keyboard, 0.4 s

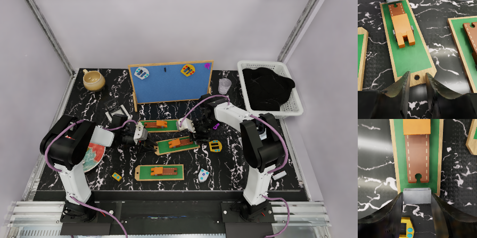R 101 857 435, -48 87 -10, -20 1 98, 38. L -91 864 397, 96 26 -7, -8 1 -100, 21. Camera 889, 2 84 54, 100 -2 0

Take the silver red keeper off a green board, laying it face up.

R> d3 r32 w1 k4 e6 j3 x12 L> d6 r27 w5 i2 l2
